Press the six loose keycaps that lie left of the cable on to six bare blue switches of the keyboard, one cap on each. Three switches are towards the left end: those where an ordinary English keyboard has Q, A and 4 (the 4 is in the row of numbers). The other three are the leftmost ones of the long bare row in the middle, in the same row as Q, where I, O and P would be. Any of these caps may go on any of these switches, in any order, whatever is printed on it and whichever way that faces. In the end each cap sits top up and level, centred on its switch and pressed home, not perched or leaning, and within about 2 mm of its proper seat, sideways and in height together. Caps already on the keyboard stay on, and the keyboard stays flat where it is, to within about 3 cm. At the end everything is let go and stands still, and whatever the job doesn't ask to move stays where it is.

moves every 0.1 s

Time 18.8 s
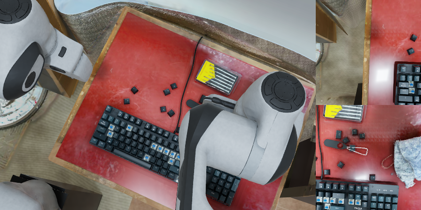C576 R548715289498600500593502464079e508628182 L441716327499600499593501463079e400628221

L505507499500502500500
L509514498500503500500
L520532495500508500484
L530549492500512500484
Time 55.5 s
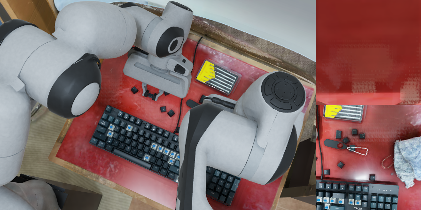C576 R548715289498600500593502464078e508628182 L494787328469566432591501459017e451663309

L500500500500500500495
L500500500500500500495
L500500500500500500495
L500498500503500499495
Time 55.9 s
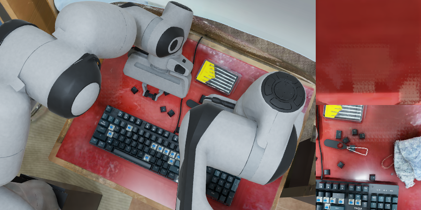C576 R548715289498600500593502464078e508628182 L494787328469566432591500459017e450662309

L500496501505500498508
L500493501517500493500
L499490501528500488500
L494487497542500483500
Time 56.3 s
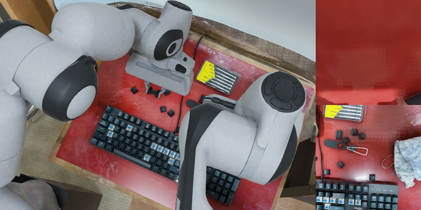C576 R548715289498600500593502464078e508628182 L498787331476578442592498460017e449657305

L489485493549501481500
L484484489541501486500
L481489488541501487500
L483492490531500490500
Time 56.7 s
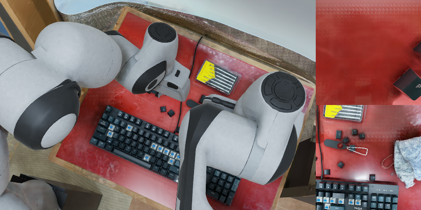C576 R548715289498600500593502464078e508628182 L497784331493598480591499459017e446644293

L487501494535499488500
L490502494528500490500
L493504494529499489500
L497501492523500490500
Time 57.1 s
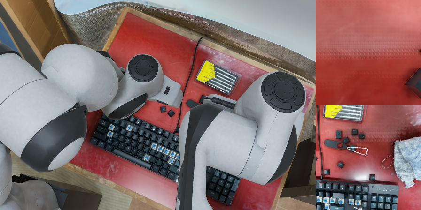C576 R548715289498600500593502464078e508628182 L495785331504599511591501459017e451641284

L499502494530500486500
L500505495528500487500
L499509496526500489500e566540455
L497512497518500493500
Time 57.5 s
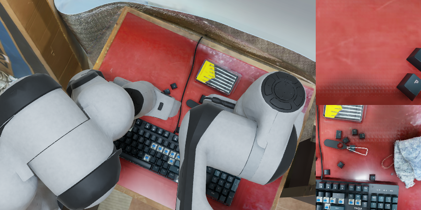C576 R548715289498600500593502464078e508628182 L495784330516592535591500459017e464646273

L497513498510500497500
L497509502505499498500
L497503505503499498500
L499499506502498498500
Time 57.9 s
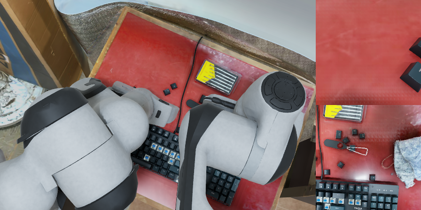C576 R548715289498600500593502464078e508628182 L494787329517590540591501458017e471651269

L501499504
L501500502
hold
hold
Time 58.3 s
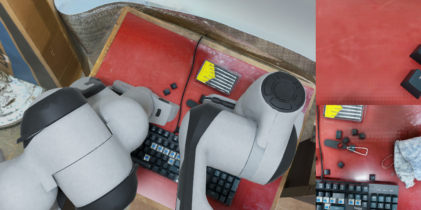C576 R548715289498600500593502464078e508628182 L495786330518589541591500459017e471651269

L499502500
L499503499
L499502499
hold
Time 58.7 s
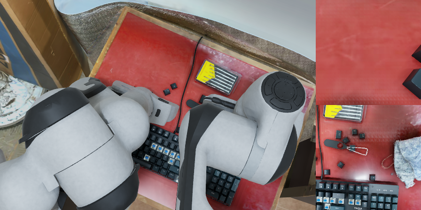C576 R548715289498600500593502464078e508628182 L494787330518589541591500460017e471652269

hold
hold
hold
hold
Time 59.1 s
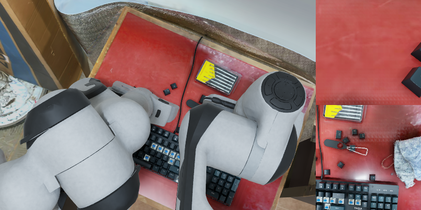C576 R548715289498600500593502464078e508628182 L495787330518589541591500459017e471652269

L500500501500500500514
L499500500
hold
L500500500500500500495
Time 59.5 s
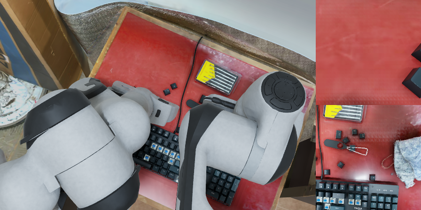C576 R548715289498600500593502464078e508628182 L494787330518589541591500459029e471652269

L500500500500500500495
hold
hold
hold
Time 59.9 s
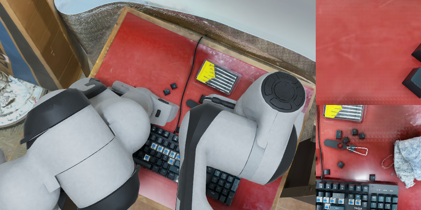C576 R548715289498600500593502464078e508628182 L494787330518589542591500460024e471652269

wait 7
L500496500
L500492500
L500486500
L500481499
L500474497495500502500
L499468494491501503500
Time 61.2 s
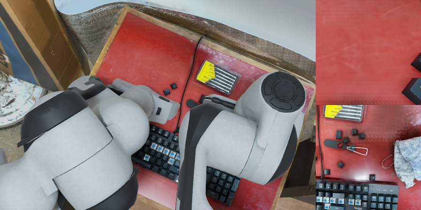C576 R548715289498600500593502464078e508628182 L495784331517589542592501460024e469650269

L496466487475501510500
L494470484469502512500
L493468487467503512500e405449538
L493468495471503510500e421463531
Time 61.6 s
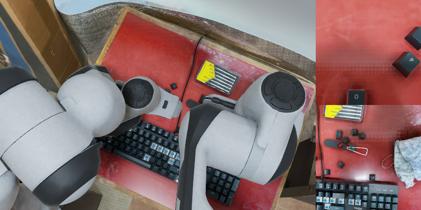C576 R548715289498600500593502464078e508628182 L494781326505598517593501463024e454639275

L492473499476504508500
L493482499485504505500
L497492496492504503500
L500497495496504501500
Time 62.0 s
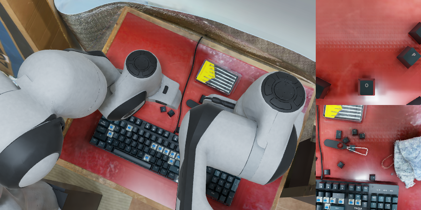C576 R548715289498600500593502464078e508628182 L493776326500600502592500462024e442634280

L500498496497503501500
L499497499498503501500
L498497501499503501500
L498496503
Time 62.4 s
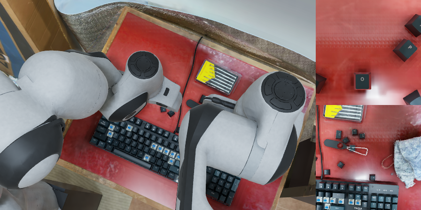C576 R548715289498600500593502464078e508628182 L493777325500600500592501460024e442634280

L499496503
L499496502
L500497500
L500497499
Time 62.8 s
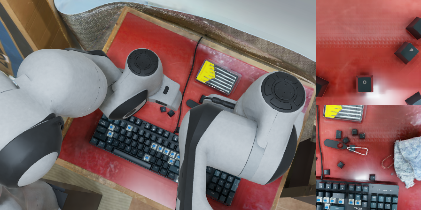C576 R548715289498600500593502464078e508628182 L493776326499600500591500459024e442634280

L500497498
L499498499
L499498499
L499498499
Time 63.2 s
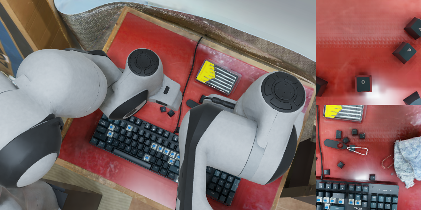C576 R548715289498600500593502464078e508628182 L493776326500600500591500459024e442634280

L499499499
L498500499
L498500499
L498501498
L498501498
L500507504
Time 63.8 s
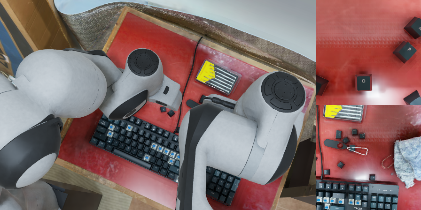C576 R548715289498600500593502464078e508628182 L493776325499600500591500459024e442634280

L503513510500499500500
L505521514
L506530517
L507533516
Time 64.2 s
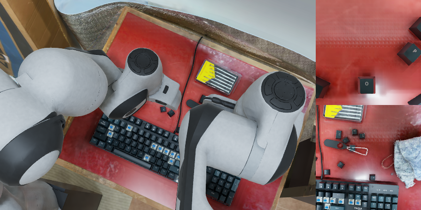C576 R548715289498600500593502464078e508628182 L492778326499600500592501460024e443635281

L507532514
L507528512
L507522511
L506517510
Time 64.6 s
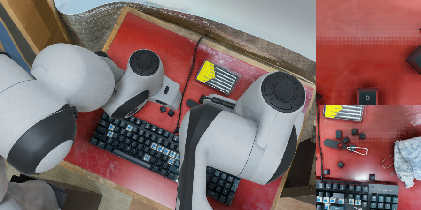C576 R548715289498600500593502464078e508628182 L493783327499600499592501460024e446639285

L506515510
L505514510
L505514509
L505514509
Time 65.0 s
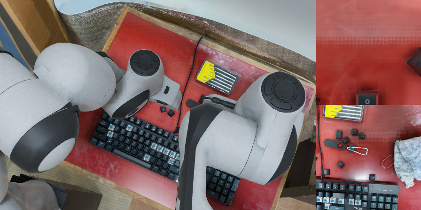C576 R548715289498600500593502464078e508628182 L493784327499600499592501460024e447639286

L505513509
L505512509
L505512509
L505511509
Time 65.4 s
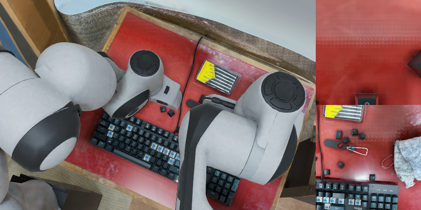C576 R548715289498600500593502464078e508628182 L493785328499600499592501460024e447640286

L504511508
L503509506
L502505503
hold
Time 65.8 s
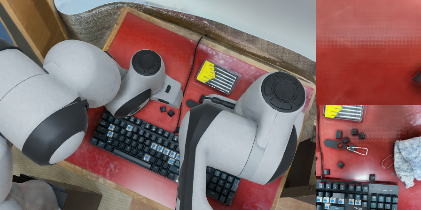C576 R548715289498600500593502464078e508628182 L494788330499600500592501460024e449643288

L500497500
L499496499
L499496499
L499496499
L499496499
L499496499
L499496498
L499496498
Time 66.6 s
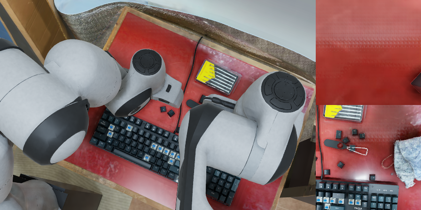C576 R548715289498600500593502464078e508628182 L495788330500600500592500460024e450643289

L498497498
L498498497
L497499497
L497500497
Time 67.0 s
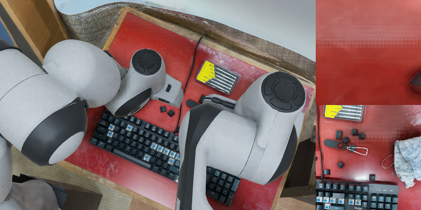C576 R548715289498600500593502464078e508628182 L495787330500600500592500460024e449642288

L498500498
hold
hold
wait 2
L501500500500500500495
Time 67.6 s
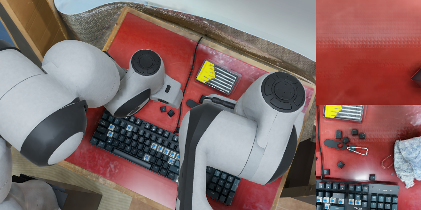C576 R548715289498600500593502464078e508628182 L494787330500600500592500460023e449642288

L501500501500500500495
L501500501500500500495
L501500501500500500495
L501500501500500500495
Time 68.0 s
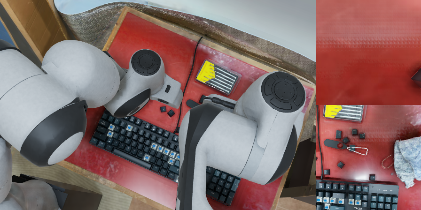C576 R548715289498600500593502464078e508628182 L494787330500600500592500460013e449642288

L501500501500500500495
L501500501500500500495
L501500501500500500495
L501500501500500500508
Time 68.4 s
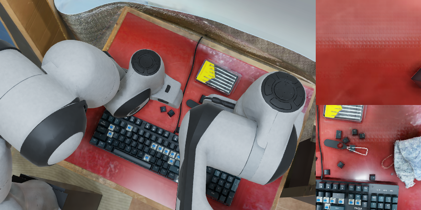C576 R548715289498600500593502464078e508628182 L494787330499600500592500460013e449642288

hold
hold
hold
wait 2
L501493499
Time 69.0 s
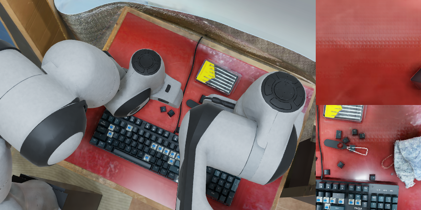C576 R548715289498600500593502464078e508628182 L494787330499600500592500460013e449642288

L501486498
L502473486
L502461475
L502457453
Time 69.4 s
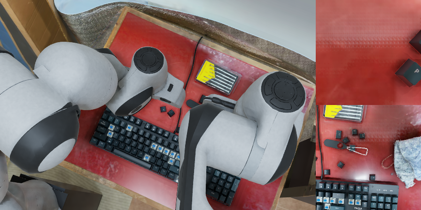C576 R548715289498600500593502464078e508628182 L496781328499600500591500459013e446638284

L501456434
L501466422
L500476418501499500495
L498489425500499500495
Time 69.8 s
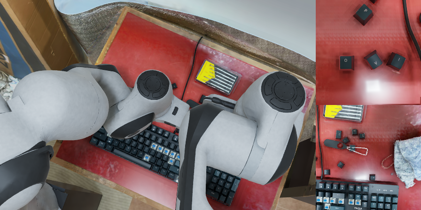C576 R548715289498600500593502464078e508628182 L498771308499600500591501458003e440630272

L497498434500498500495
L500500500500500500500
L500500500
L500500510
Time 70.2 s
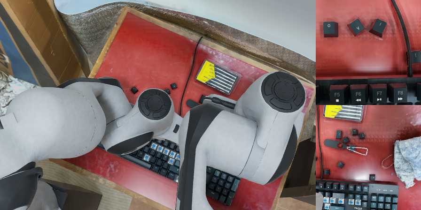C576 R548715289498600500593502464078e508628182 L498770300499600499590501457000e438628267

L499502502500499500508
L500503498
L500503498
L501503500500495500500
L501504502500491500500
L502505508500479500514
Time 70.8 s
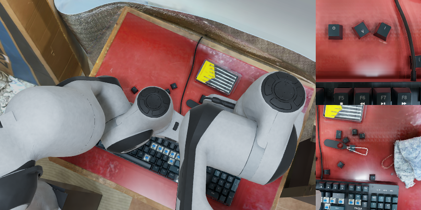C576 R548715289498600500593502464078e508628182 L498770301499600499592501461002e438628268

L504507512500468500507
L506510518500456500510
L509513522499449500500
L510516524499443500517
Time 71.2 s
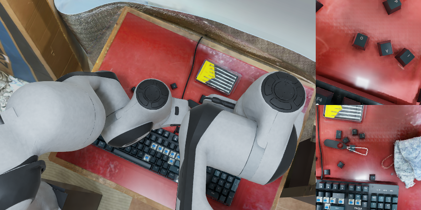C576 R548715289498600500593502464078e508628182 L497770307499600500600501501014e439629269

L511518525499439500508
L510518523499438500509
L510517521500438500500
L510516519500442501500
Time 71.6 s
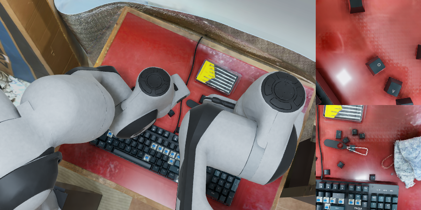C576 R548715289498600500593502464078e508628182 L499773314500600499582501558021e443632271

L509514517500447501500
L508513514500457500500
L507512512500465500500
L506511509500477500500
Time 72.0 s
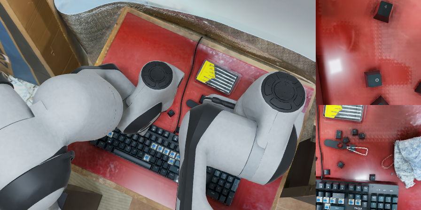C576 R548715289498600500593502464078e508628182 L500774318500600499552501586021e447633272

L505510507500486500500
L505508505500492500500
L504507503500494500500
L504507502500495500500
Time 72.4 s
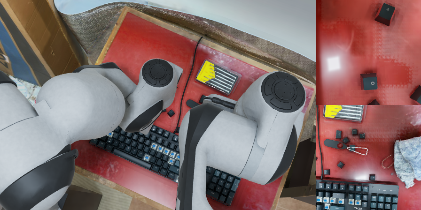C576 R548715289498600500593502464078e508628182 L500775319500600500546501589021e448634272

L504507501500495500500
L504507501500496500500
L504507501500496500500
L503507501500497501500
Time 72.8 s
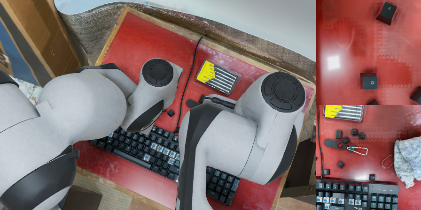C576 R548715289498600500593502464078e508628182 L501775319500600499544501590021e449635272

L503506501
L502504501
hold
hold
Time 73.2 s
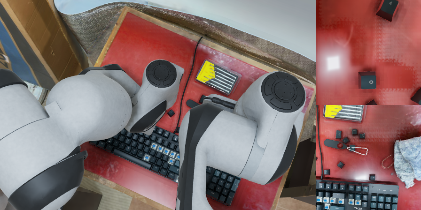C576 R548715289498600500593502464078e508628182 L502777319499600499543501590021e451636272

L499498500
L499497500
L499497499
L499497499
L499497499
L499497499
L499497499
L499497499e496497499
L499495500e495497499
L498495501e495497499
L498496500e495497499
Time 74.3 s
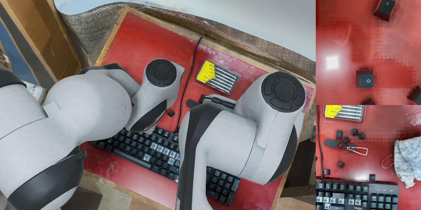C576 R548715289498600500593502464078e508628182 L502776320499600500543500590021e451636272

L497497500
L496498499
L496499499
L496499499
L496499499
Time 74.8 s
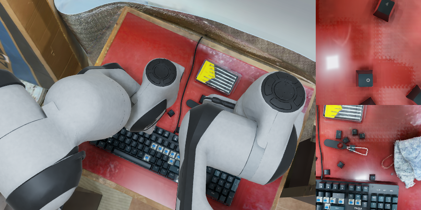C576 R548715289498600500593502464078e508628182 L502776320499600499543501590021e450635272

L497499500
L497499500
L498500500
hold
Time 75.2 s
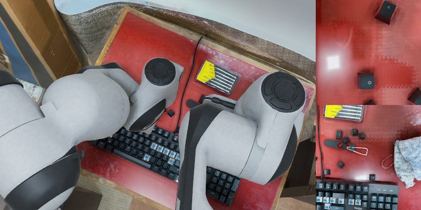C576 R548715289498600500593502464078e508628182 L501776320499600499543501590021e450635272

hold
hold
hold
hold
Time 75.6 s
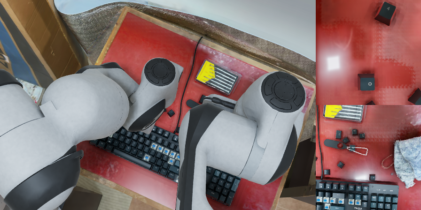C576 R548715289498600500593502464078e508628182 L501776320499600499543501590021e450635272

L495507503500500499500
L490513506
L487522507
L487530509501499499500
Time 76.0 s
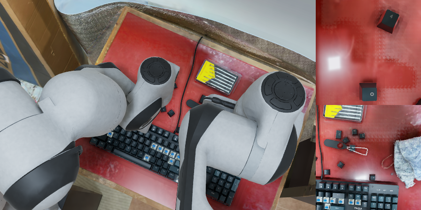C576 R548715289498600500593502464078e508628182 L498777321499600499543501590021e450635274

L492531507
L498530505
L502525503
L505520503
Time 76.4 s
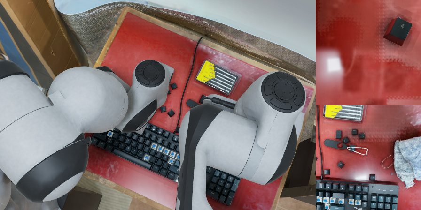C576 R548715289498600500593502464078e508628182 L495783321499600499542501591021e452638276

L506516504
L506514506
L506514506
L506514507
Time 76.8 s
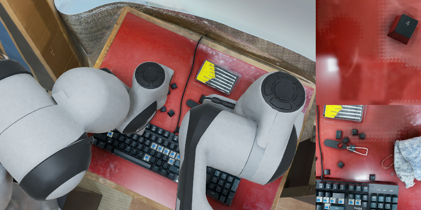C576 R548715289498600500593502464078e508628182 L495784320499600499542501591021e453639277

L506514507
L506513507
L507512506
L507511506
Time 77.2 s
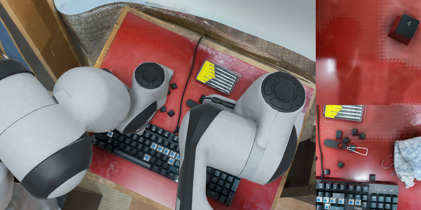C576 R548715289498600500593502464078e508628182 L495785321499600499542501591021e453639278

L507511506
L506511506
L504509504
L502505502
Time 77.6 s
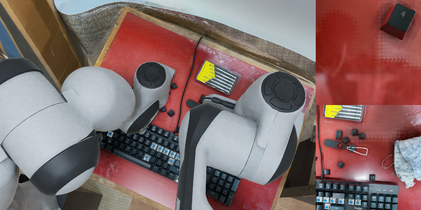C576 R548715289498600500593502464078e508628182 L497788322500600500542500591021e456641279

hold
L500497500
L500496499
L499496499
L499496499
L499496499
L499496499
L499496499
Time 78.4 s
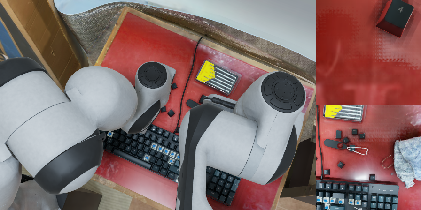C576 R548715289498600500593502464078e508628182 L497788322500600500542500591021e457642279

L499496498
L498497498
L497498498
L497499497
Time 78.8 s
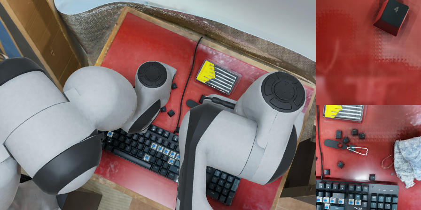C576 R548715289498600500593502464078e508628182 L498787323500600500542500591021e456642279

L497500497
L498500498
hold
hold
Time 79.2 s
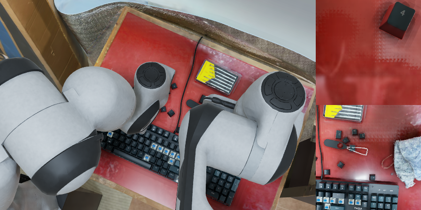C576 R548715289498600500593502464078e508628182 L497787322500600500542500591021e456642279

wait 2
L501500501500500500495
L501500501500500500495
L501500501500500500495
L501500501500500500495
